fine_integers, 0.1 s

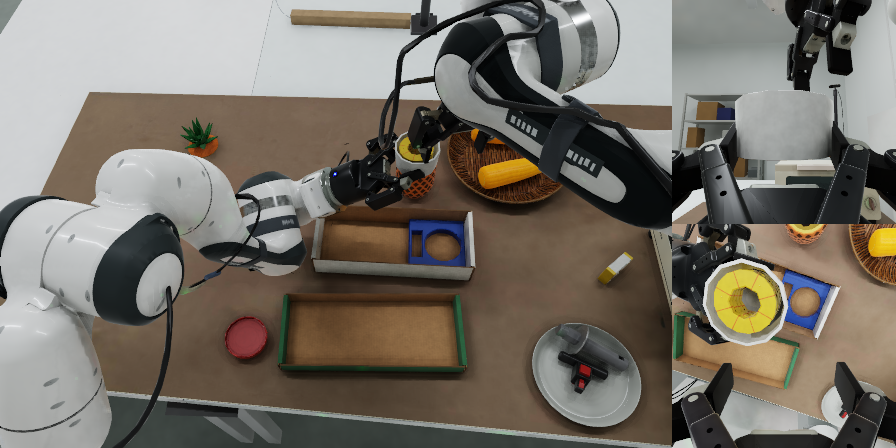R 505 -77 334, -1 8 -100, 32 -94 -8, 86. L 540 -31 285, 5 -84 53, -100 -5 1, 70. Camera -4 16 949, 52 10 -85, 10 -99 -6
50540,-7703,33411,-30197,-4938,-93,8580,54030,-3137,28450,8152,-7639,14672,7032

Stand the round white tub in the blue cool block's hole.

53071,-5522,33333,-30868,-2886,283,8554,54044,-3142,28449,8150,-7642,14675,2995
